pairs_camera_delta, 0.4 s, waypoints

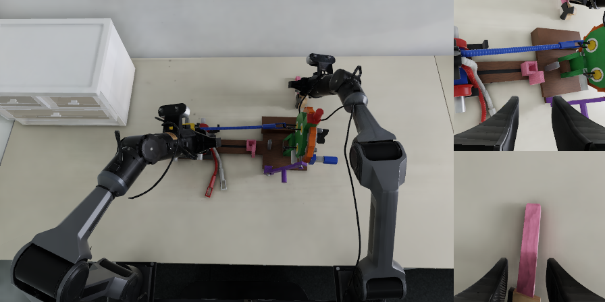R 245 -201 1095, -28 -11 95, 96 5 29, 29. L -50 -30 842, 54 -13 83, 84 -1 -54, 25. Camera 989, -4 -37 -93

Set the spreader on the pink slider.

R: position x=-3 y=-2 z=+16 rotation rx=+0.6 ry=-0.3 rz=+0.9 grip=+1 | L: rotation rx=-0.1 ry=+0.0 rz=-0.1 grip=+1
